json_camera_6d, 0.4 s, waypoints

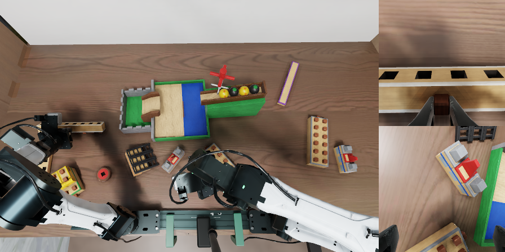R 18 142 653, -42 8 91, -25 -97 -3, 77. L -470 18 813, 0 -40 92, 100 -1 -1, 13. Camera 806, -2 -34 -94
{"right": {"position": [0.018, 0.142, 0.653], "rotation": [-0.874, 0.241, -0.421, -0.251, -0.967, -0.033], "gripper": 0.077}, "left": {"position": [-0.470, 0.018, 0.813], "rotation": [-0.015, -0.916, -0.401, 1.000, -0.013, -0.007], "gripper": 0.013}}

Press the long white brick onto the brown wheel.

{"right": {"position": [0.018, 0.142, 0.653], "rotation": [-0.873, 0.244, -0.422, -0.257, -0.966, -0.027], "gripper": 0.077}, "left": {"position": [-0.466, 0.011, 0.787], "rotation": [-0.015, -0.920, -0.391, 1.000, -0.013, -0.008], "gripper": 0.000}}
